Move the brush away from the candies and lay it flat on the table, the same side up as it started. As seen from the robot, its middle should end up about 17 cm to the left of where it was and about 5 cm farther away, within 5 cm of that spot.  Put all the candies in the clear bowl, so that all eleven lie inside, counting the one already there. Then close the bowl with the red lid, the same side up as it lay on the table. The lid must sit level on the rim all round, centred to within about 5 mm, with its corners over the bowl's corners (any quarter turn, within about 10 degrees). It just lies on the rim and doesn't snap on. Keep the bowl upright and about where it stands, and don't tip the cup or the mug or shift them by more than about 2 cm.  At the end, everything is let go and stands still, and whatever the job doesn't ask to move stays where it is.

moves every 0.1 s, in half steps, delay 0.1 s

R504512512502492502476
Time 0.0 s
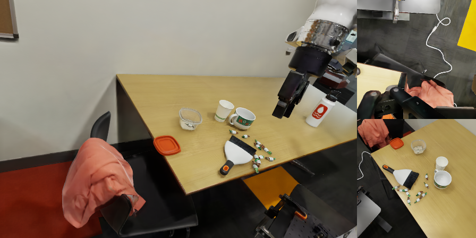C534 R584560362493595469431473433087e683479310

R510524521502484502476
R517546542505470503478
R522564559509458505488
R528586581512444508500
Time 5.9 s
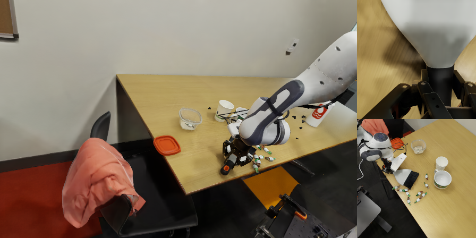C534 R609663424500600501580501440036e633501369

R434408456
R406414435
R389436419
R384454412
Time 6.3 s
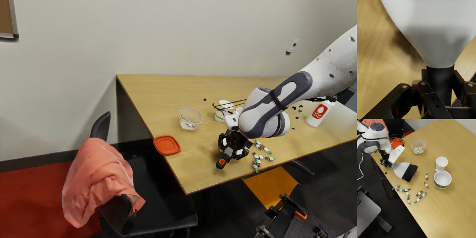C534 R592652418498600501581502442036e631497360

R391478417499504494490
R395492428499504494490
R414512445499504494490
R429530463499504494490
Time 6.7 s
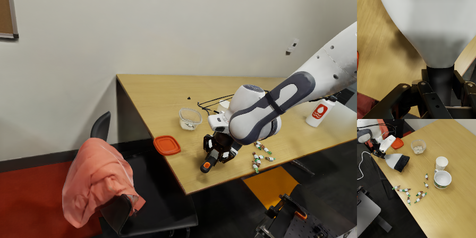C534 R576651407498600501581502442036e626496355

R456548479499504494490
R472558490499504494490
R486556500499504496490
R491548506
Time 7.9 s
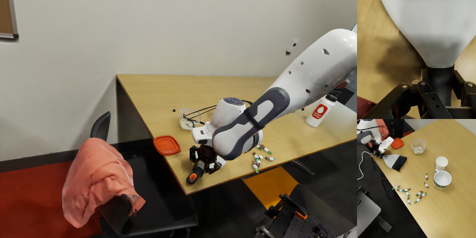C534 R570664404501600500581499442036e616505358

R496498501
hold
hold
hold
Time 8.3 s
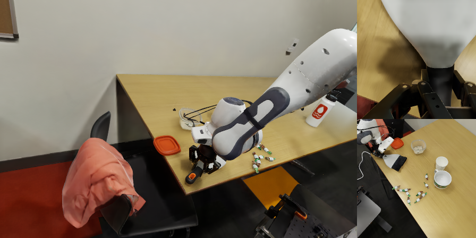C534 R570664404500600500580500440036e616505358

hold
hold
hold
R502498500500500500524
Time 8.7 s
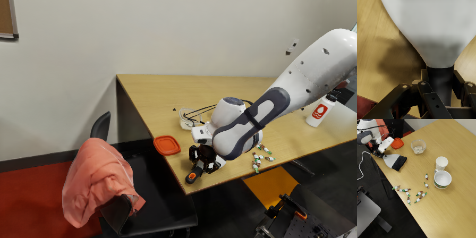C534 R570664404501600500580500440036e617505358

R502498500500500500524
R502488500500500500524
R502480500500500500518
R502464500500500500509
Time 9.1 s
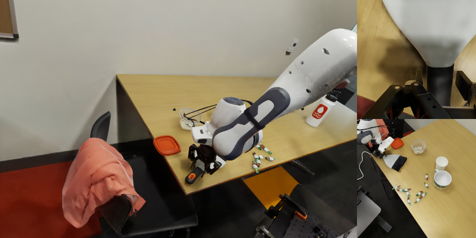C534 R569663404500600501580500440060e617505357

R504450497
R522428500498504498500
R541412501497506496500
R582410515497514494500
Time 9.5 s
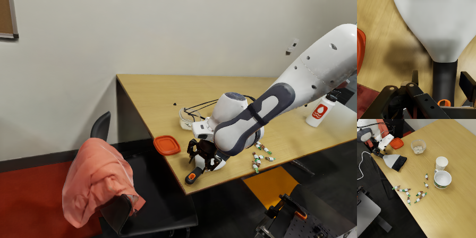C534 R569655407499600502579502439060e622500356

R614414526495520495500
R650430536495528497480
R669444543495532497480
R680460545493536497482
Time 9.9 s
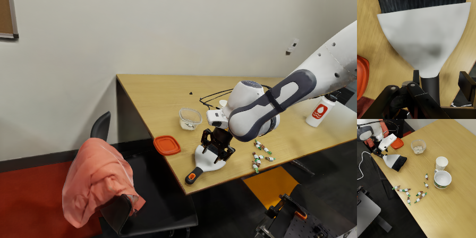C534 R588646416500600503569502427044e631493355

R678468545494534499492
R674476544494534499500
R668480545494532501500
R664484546494532501500
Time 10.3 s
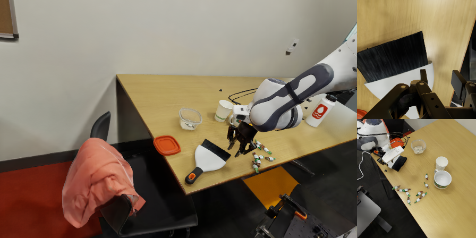C534 R615644427502600503553501415040e641490358

R660486546494534503500
R658490547494534503500
R656494547494534503500
R655498551494532503500
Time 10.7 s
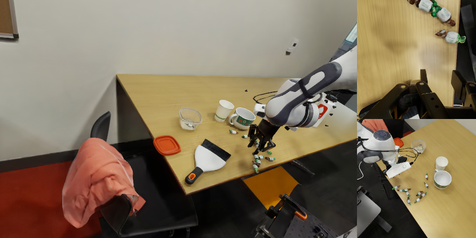C534 R640643436502600503535502407040e649490362

R652502558494532503500
R642510560494530503500
R631520559494528503500
R608532551494524503500
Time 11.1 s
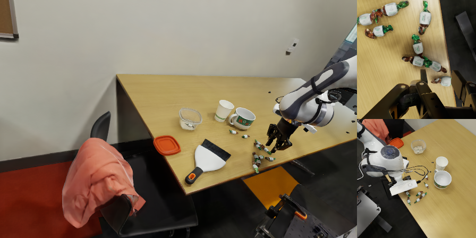C534 R663643445502600503518502402040e655492367

R586542544494520503500
R554554532492512503500
R528562522494506503500
R504550513495500505500
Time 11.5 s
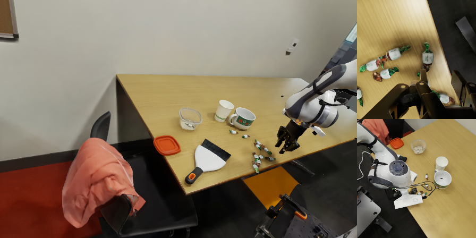C534 R674649449503600501510501400040e657496373

R493534509497498505500
R491518508
R493508507
R495504507
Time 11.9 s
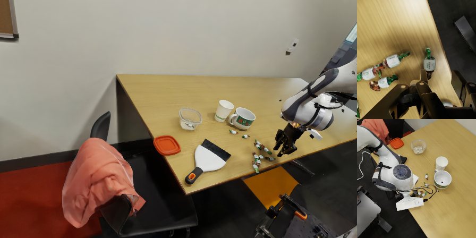C534 R674651450502600500509500400040e657499376

R497504505
R496504503
R498506500
R498504500
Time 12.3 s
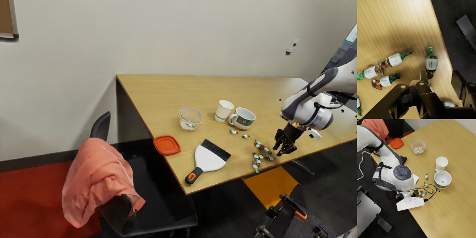C534 R673652450501600501510501401040e657499376

hold
hold
hold
hold
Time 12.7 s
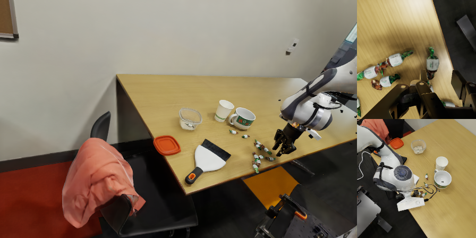C534 R673652451501600500511500401040e656500377

hold
hold
R500514498498490500500
R498530500498482500500
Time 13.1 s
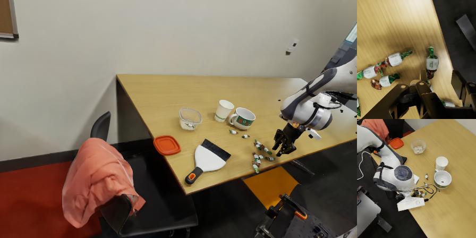C534 R673653450500600500513500401040e657500378

R500546502500484500500
R503556504500488498500
R505556507502494498500
R506552511504496497500
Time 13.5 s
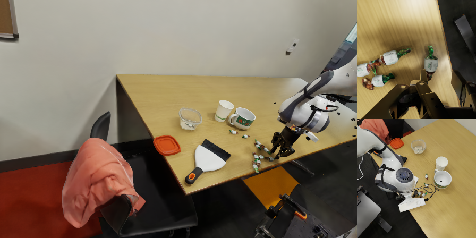C534 R672658449499600498519498402040e657503380

R504544512506498497500
R504536512506498497500
R504524512506500497500
R504516512506500497500
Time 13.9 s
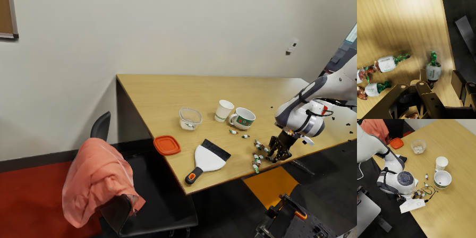C534 R672664449499600497519497402040e658507384

R504508512506500497500
R506504509506500497500
R505502507506500497492
R505502507506500497492
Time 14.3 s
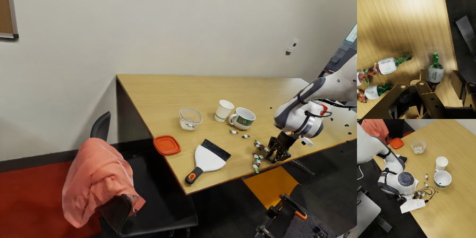C534 R673664450500600498519498402035e658508384

R503502504504498497489
R502502500502498498495
R502500498502500498490
R502500498500500498494
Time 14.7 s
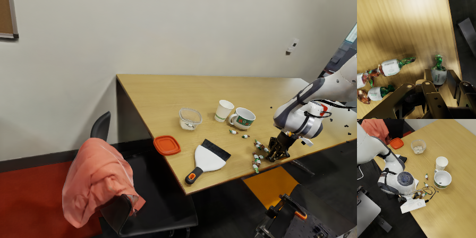C534 R673665451500600500519500402024e658508385

R499498496500500500473
R499498496500500500478
R499496496500500500481
R499496496500500500481
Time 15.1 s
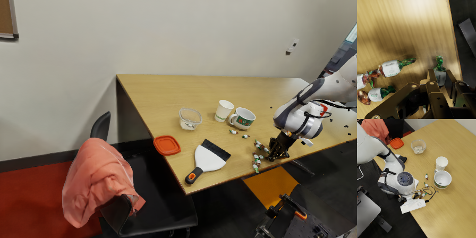C534 R673665451501600500519500402019e657507384

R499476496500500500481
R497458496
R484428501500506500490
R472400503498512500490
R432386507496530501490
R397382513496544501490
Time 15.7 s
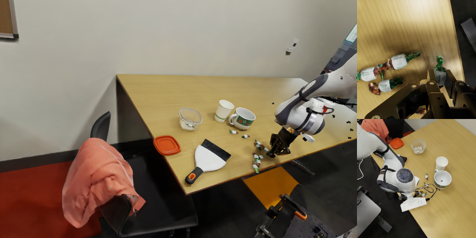C534 R670656454500600502515502401019e655503380

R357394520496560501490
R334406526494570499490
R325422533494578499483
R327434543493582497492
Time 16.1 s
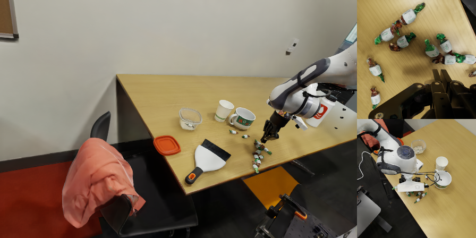C534 R645642458499600502483502401000e647497372

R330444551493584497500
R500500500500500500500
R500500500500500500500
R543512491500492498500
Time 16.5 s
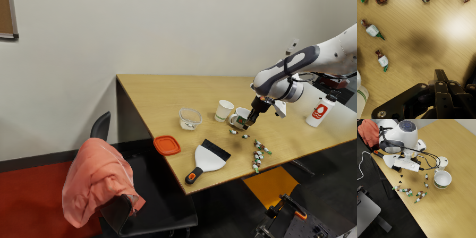C534 R627636461498600501462500408000e640497368

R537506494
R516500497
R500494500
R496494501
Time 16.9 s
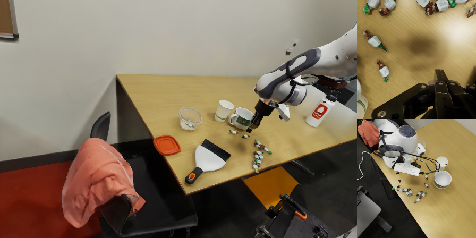C534 R631638461498600502463501407000e641497369

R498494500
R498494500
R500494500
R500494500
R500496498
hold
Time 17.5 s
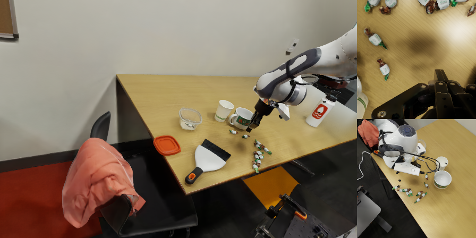C534 R630637461498600502463501407000e641497369

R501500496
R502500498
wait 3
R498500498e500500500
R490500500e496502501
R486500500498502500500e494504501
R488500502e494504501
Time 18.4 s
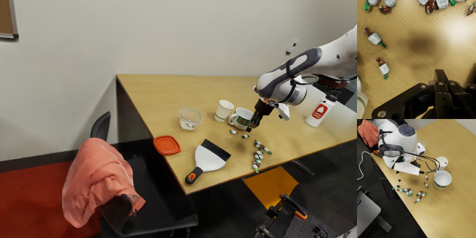C534 R630637460497600502464501407000e641497368

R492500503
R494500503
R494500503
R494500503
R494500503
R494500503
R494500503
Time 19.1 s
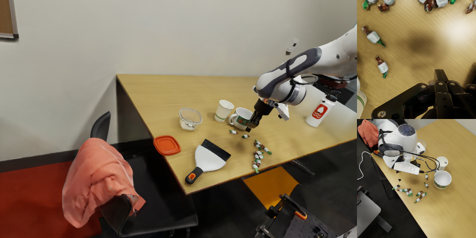C534 R629637460497600502463501407000e641497368

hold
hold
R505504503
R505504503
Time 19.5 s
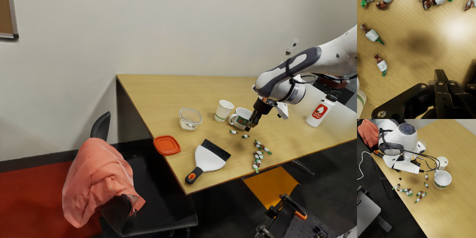C534 R628636460497600501462500407000e641497368

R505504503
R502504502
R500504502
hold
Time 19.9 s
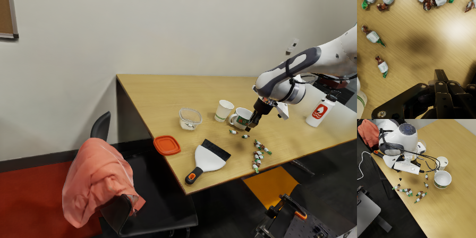C534 R629637461498600501462500407000e640497369

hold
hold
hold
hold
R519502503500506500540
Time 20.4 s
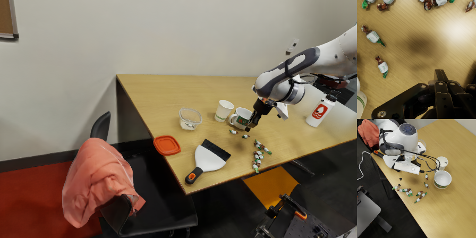C534 R629637461498600501462500407001e640498369

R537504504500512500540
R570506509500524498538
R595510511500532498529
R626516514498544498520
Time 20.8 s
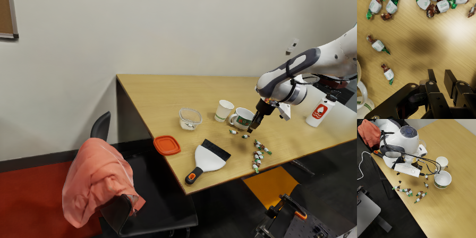C534 R636637463499600501454501411029e641498370

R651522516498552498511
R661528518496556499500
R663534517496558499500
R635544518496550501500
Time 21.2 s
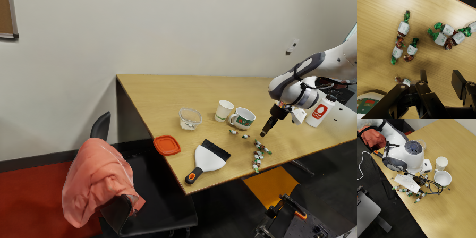C534 R663641465500600500429500430040e646501375

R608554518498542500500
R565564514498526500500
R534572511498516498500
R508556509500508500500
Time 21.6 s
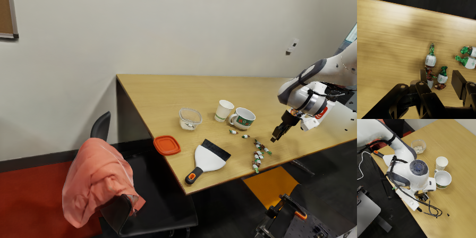C534 R675649466500600498420499440040e648506381

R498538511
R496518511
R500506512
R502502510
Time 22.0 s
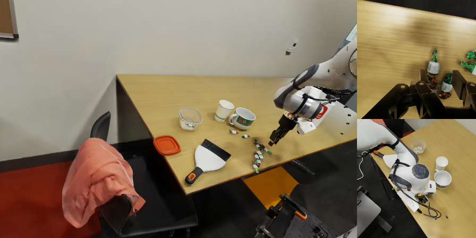C534 R674652467501600498419499441040e647509383

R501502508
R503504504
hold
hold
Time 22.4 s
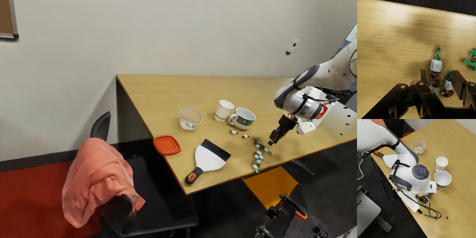C534 R675652468500600499419500442040e648509384

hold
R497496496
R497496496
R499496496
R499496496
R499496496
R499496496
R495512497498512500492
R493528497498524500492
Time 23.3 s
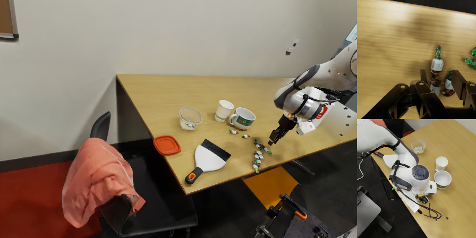C534 R674652468500600500417500444035e648510384

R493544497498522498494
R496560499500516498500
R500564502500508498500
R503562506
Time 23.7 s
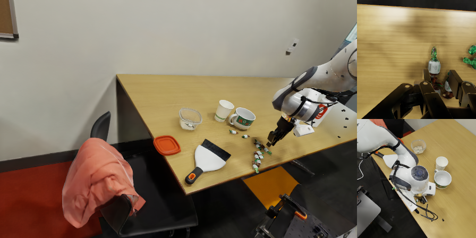C534 R673658466500600499413499450032e648512385

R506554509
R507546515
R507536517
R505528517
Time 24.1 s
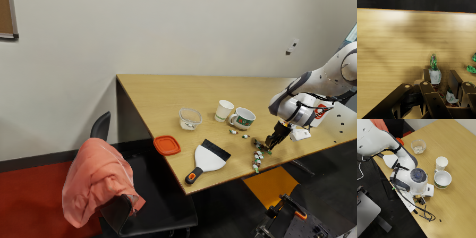C534 R673662466500600499413499451032e647515387

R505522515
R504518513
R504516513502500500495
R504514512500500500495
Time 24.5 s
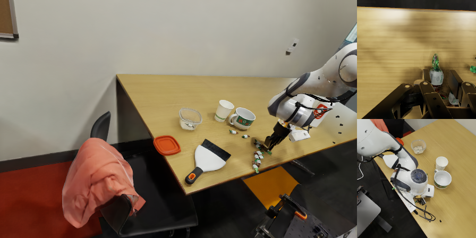C534 R673663467500600499412500452030e647516388

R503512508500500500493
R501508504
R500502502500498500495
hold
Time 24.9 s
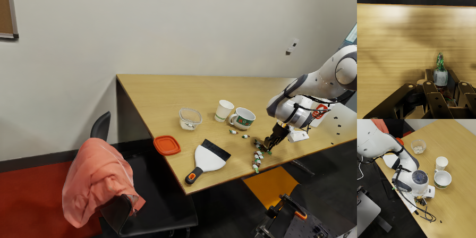C534 R674665468501600499412500452023e647518389

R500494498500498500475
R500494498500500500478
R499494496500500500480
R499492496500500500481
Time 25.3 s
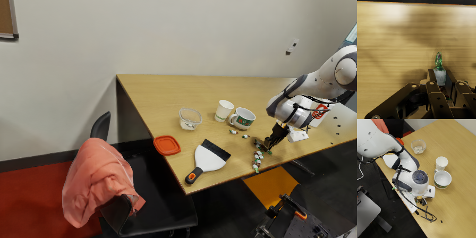C534 R674665468501600499413500451019e647518389

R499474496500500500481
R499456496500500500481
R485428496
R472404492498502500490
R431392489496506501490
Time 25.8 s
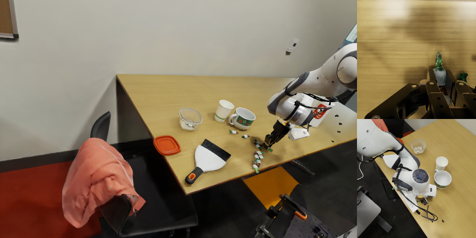C534 R673659471500600502413501451019e646515387

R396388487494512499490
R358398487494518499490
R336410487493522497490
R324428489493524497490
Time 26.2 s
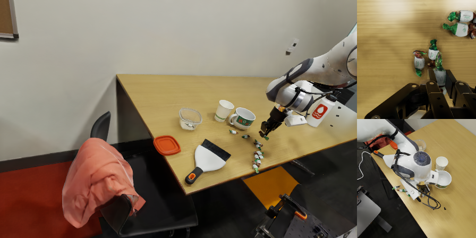C534 R654644474498600502410499456019e640508379

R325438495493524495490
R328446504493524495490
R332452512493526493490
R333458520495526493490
